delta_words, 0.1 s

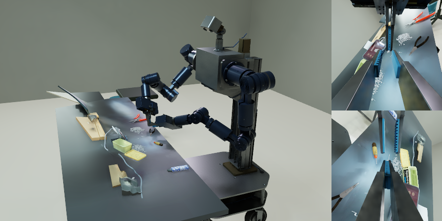R -100 737 1775, 12 71 -70, -62 -50 -61, 0. L -76 731 1746, -79 35 51, 61 50 61, 19. Camera 848, 0 34 94, 100 0 0

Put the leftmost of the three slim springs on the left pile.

R right 0 L left 1 down 1 away 1 tipaway 0 close 1
